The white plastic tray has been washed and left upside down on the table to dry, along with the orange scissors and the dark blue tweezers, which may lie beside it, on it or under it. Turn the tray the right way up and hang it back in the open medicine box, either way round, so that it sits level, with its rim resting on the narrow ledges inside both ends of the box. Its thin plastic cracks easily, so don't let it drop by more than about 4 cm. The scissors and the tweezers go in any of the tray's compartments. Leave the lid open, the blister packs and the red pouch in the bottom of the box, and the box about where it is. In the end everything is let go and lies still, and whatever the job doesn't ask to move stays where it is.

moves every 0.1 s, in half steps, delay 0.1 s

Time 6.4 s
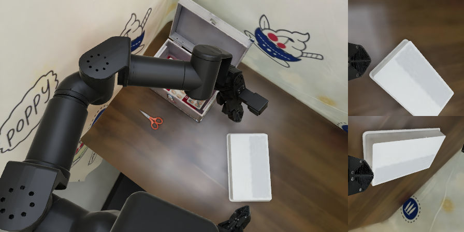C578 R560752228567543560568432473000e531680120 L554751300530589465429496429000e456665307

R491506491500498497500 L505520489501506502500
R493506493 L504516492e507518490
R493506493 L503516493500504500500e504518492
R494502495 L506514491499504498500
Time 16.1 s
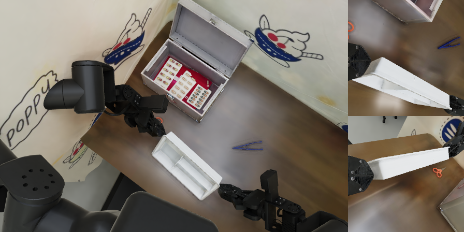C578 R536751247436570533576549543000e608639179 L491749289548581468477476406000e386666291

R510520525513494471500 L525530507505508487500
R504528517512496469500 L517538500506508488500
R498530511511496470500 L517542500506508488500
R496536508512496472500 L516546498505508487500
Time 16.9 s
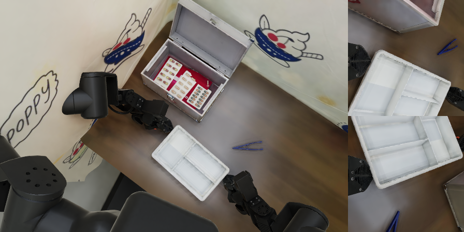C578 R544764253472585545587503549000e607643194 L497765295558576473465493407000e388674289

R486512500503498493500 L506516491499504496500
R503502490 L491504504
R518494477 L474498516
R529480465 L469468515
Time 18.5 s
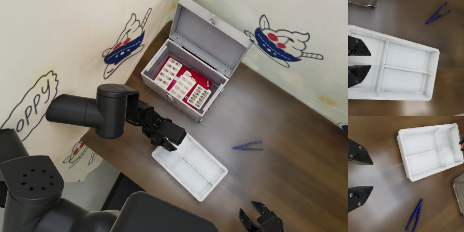C578 R558749230475584548587498550039e604619175 L501755280541586471446497416018e396677294

R520482473 L523500467505512504500
R511494487 L518500477505508504510
R503498498 L518502480506508505510
L520498473505510504508
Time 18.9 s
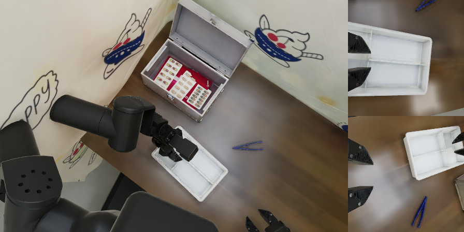C578 R562745224475585547587498549039e601611176 L507756271534590472438499421029e407682297

L516498481505508504500
L511500485505506504500
L511498487504504502500
L509500489503504500500
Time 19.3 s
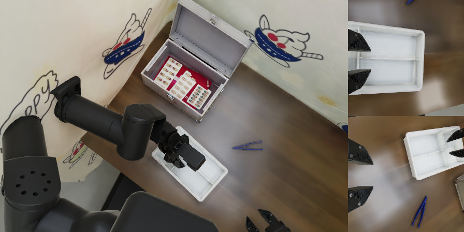C578 R562745224475585547587498550039e601611177 L510756267530592473434499425034e415684298

L510498490503504500500
L509500491504504502500
L508500494
L503500498
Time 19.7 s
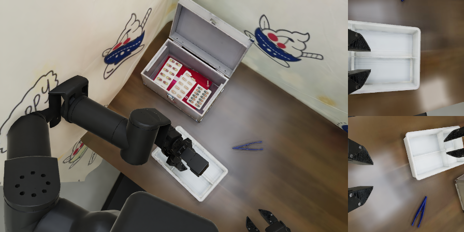C578 R562745224475585547587498550039e601611177 L511756265528592474432500426034e419684299

hold
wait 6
L510522500501504502500
L520546500501508502500
L515556497500506500500
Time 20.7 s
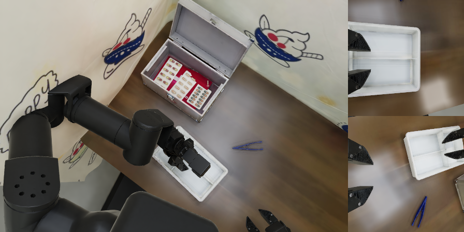C578 R562745224475585547587498550039e601611177 L513759265527593474431501428034e420685299

L502554499
L497534495498500501467
L497512492498500501466
L503500493499502498475
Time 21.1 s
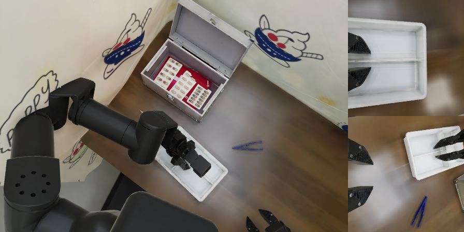C578 R562745224475585547587498550039e601611177 L514767265527593474430500429016e422687298

L501500494500502500494
hold
hold
hold
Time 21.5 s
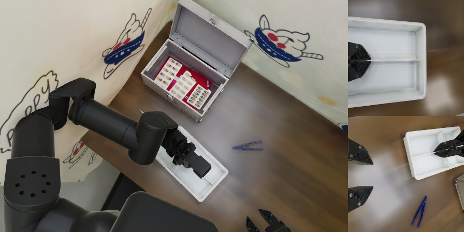C578 R562745224475585547587498550039e601611177 L514767265527593474430501429002e422687298

L499474498
L499446498
L494418509
L485410520
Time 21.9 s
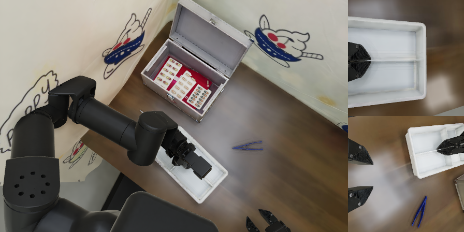C578 R562745224475585547587498550039e601611177 L513761264525593474429499429002e422685300

L478406528
L477404526
L477404529
L477404529
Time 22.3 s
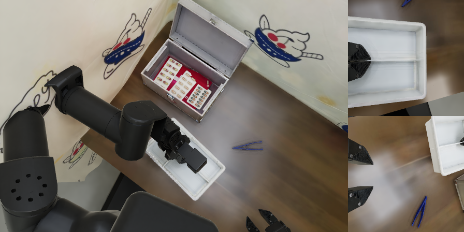C578 R562745224475585547587498550039e601611177 L507743268525593473429499429002e417677303

L488440521
L499476513
L500496500
hold
